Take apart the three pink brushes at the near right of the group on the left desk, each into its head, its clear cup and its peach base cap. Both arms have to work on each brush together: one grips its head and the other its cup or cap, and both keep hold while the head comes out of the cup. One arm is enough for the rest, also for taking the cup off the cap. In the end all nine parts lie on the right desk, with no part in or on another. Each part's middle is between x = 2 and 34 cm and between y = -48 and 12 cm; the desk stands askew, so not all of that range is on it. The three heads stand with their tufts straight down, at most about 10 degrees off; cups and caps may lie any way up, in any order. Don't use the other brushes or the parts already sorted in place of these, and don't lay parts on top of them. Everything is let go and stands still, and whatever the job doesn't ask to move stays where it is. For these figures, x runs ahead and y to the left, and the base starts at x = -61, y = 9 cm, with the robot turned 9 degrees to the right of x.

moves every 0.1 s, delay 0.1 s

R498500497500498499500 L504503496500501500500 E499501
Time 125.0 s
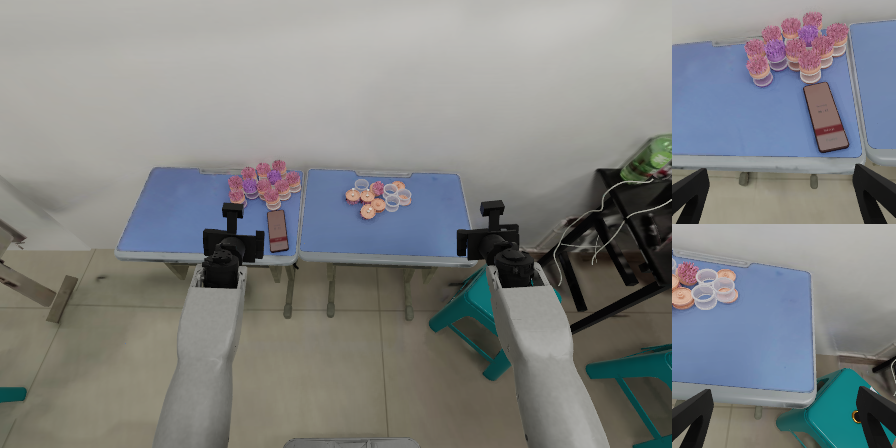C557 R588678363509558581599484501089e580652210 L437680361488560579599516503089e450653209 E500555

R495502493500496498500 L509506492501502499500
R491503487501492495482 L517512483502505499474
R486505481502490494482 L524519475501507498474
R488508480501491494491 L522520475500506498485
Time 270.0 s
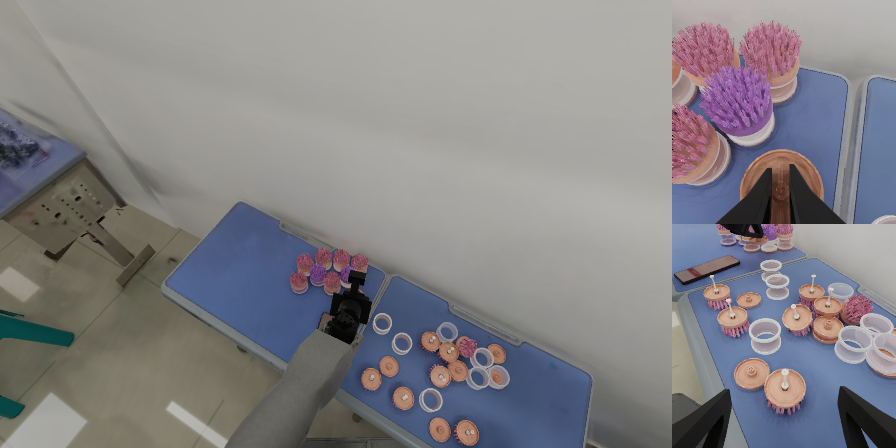C556 R587706247456537581588500548066e657591178 L516723345521567571596499472011e452648219 E500555

L503497482500517501490
L501499481500519501490
L500500481501520501490
L500500482501520501490
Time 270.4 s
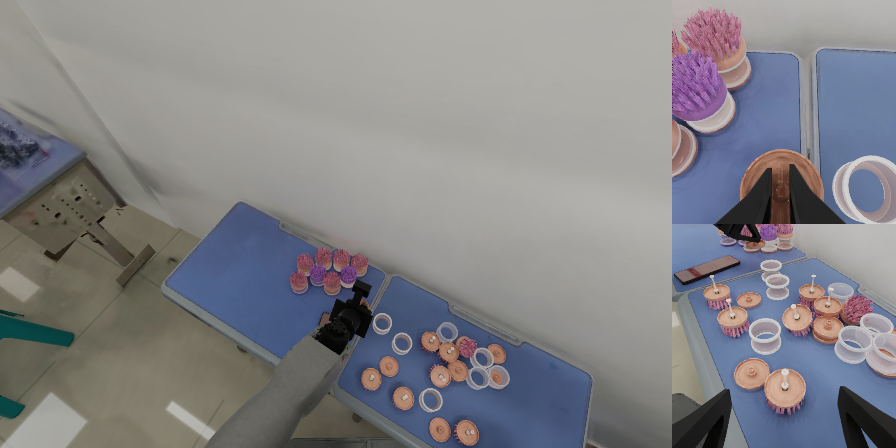C556 R587706247456537581588500548066e657591178 L519724336538568563586498450011e441646219 E500555

L500498486502519501490
L501497487502520501490
L502498486501520501490
L502499484501520501490
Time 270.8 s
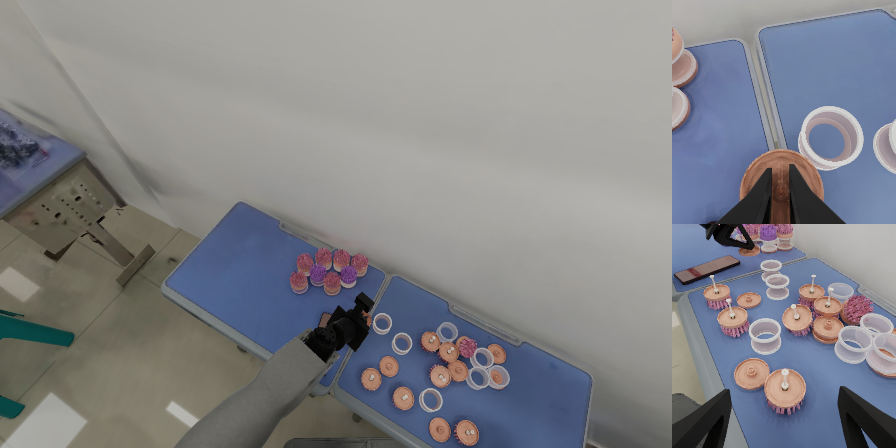C556 R587706247456537581588500548066e657591178 L521724327554568550569498428011e430643222 E500555

L502499485502520500490
L502499485502520500490
L504503486501519501490
L507508487501518501490
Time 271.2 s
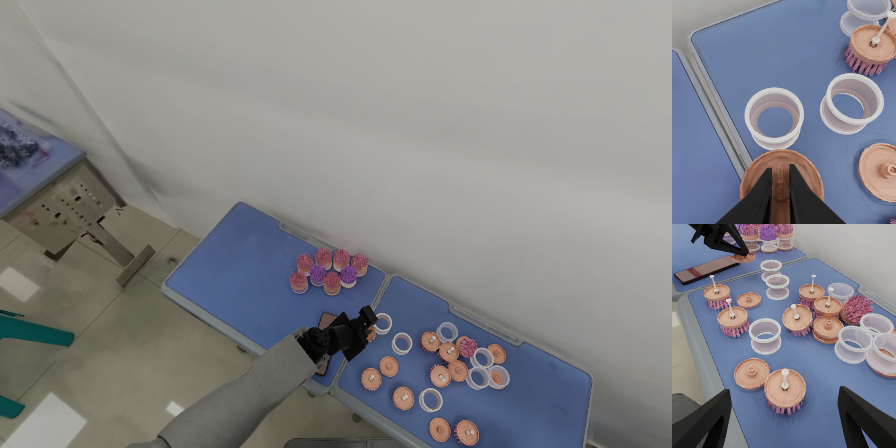C556 R587706247456537581588500548066e657591178 L523724318566567533546498411011e423640227 E500555

L510516491501515501490
L512521494501512500490
L511522498501507500490
L509520500501504500490
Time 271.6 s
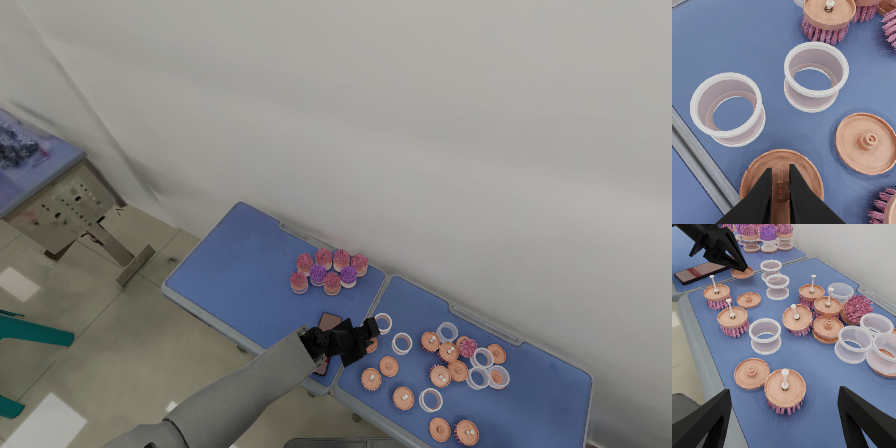C556 R587706247456537581588500548066e657591178 L526732314571568520528499404011e424640233 E500555

L506514501
L503509502e511504500
L502503503500501499520e507503499
L503501502500500499520
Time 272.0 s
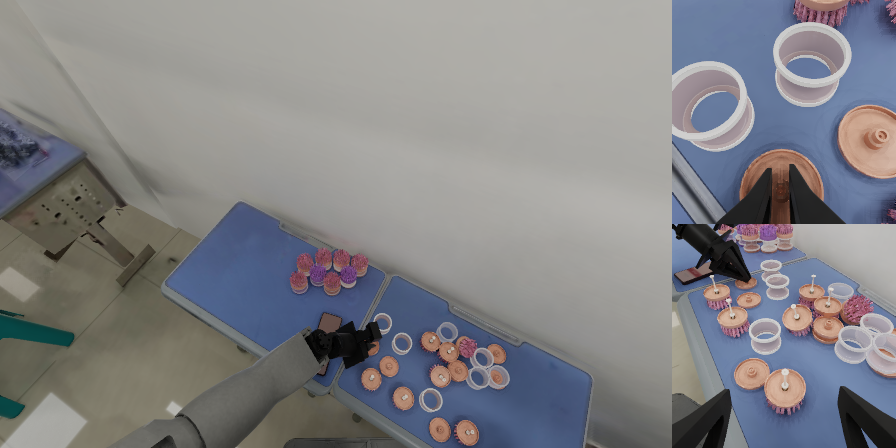C556 R587706247456537581588500548066e657591178 L527737314571568519526500403012e428641235 E500555

L502500498500500500517
L502499497
L499492497
L496485497
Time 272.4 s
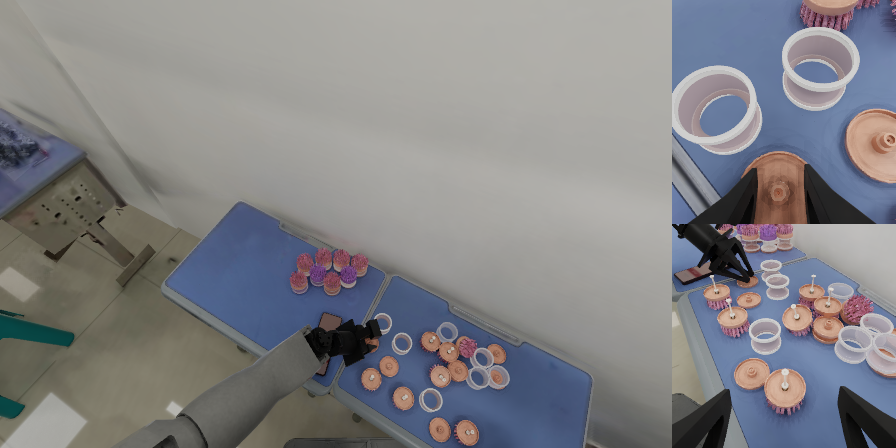C556 R587706247456537581588500548066e657591178 L527736315571567519526500403029e428641234 E500555

L487474496
L479467495
L471459493
L467455492
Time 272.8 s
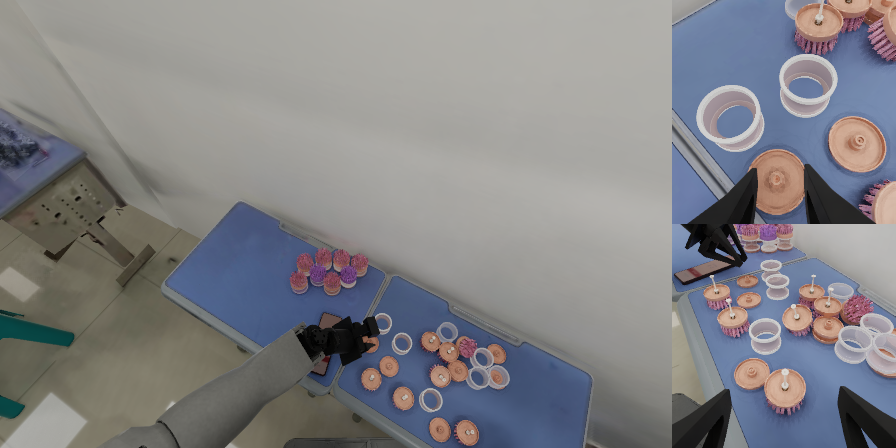C556 R587706247456537581588500548066e657591178 L523724313572567519526500403029e419638231 E500555

L469459491
L472465492
L482478493
L490487494
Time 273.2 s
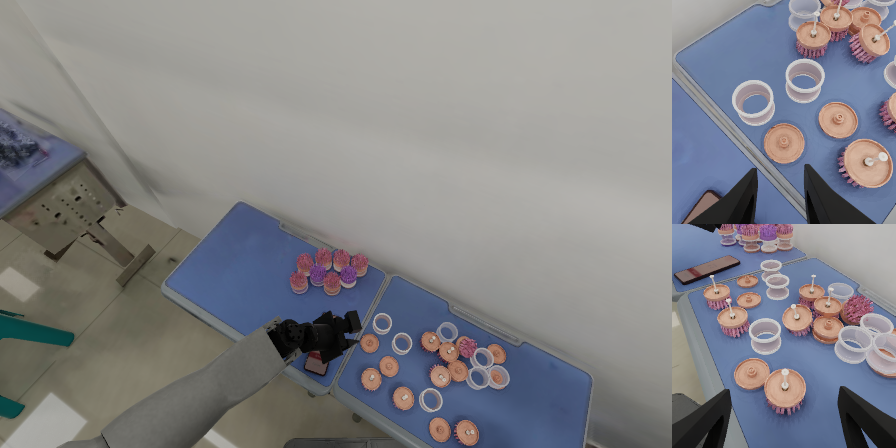C556 R587706247456537581588500548066e657591178 L512709311571567520526501403029e405631227 E500555

L499495496
L501499497
L501500498
hold
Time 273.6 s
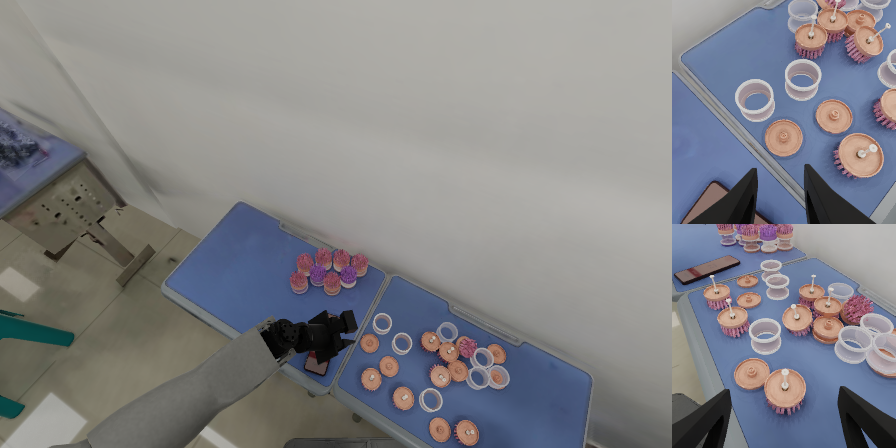C556 R587706247456537581588500548066e657591178 L510707311571567520526501403029e402630226 E500555

L502500498
L502500499
hold
hold
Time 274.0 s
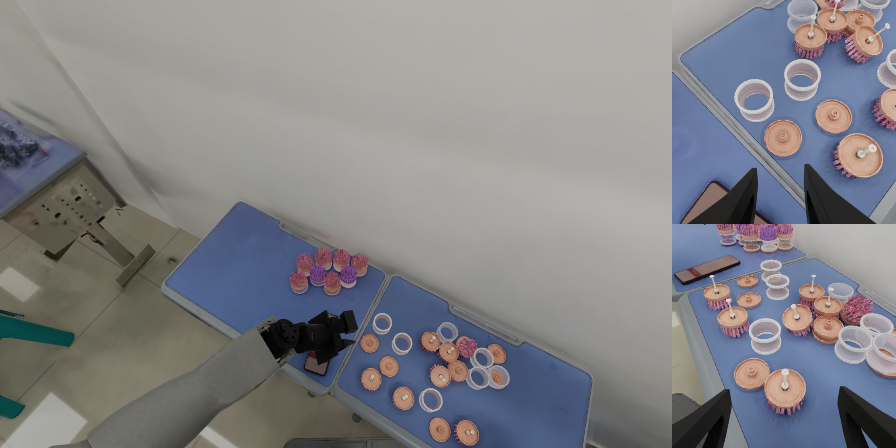C556 R587706247456537581588500548066e657591178 L510707310571568520526501403029e402630226 E500555

hold
hold
hold
hold
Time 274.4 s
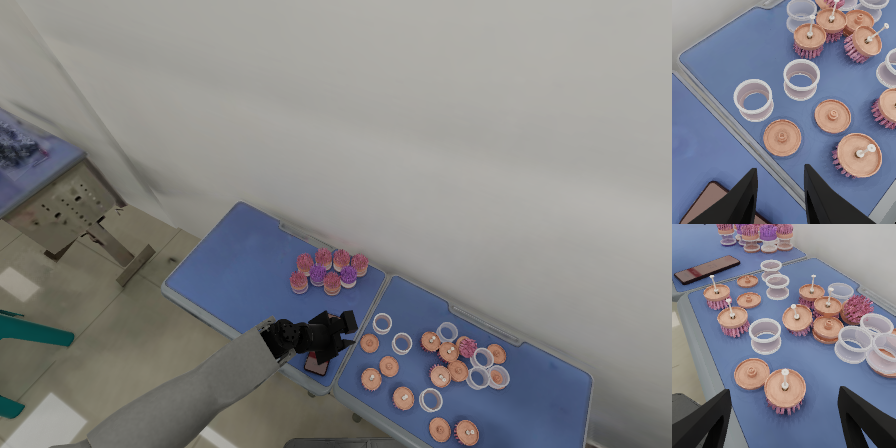C556 R587706247456537581588500548066e657591178 L510707310571568519526501403029e402630226 E500555

hold
hold
hold
hold
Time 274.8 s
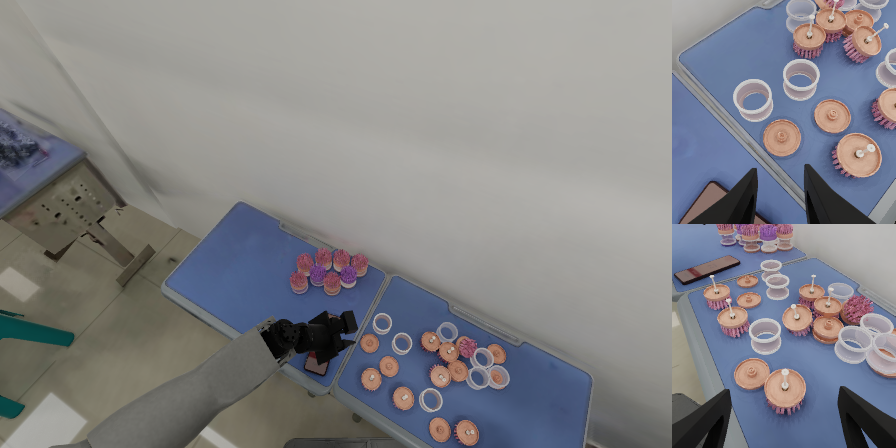C556 R587706247456537581588500548066e657591178 L510707310571568519526501403029e402630226 E500555

done
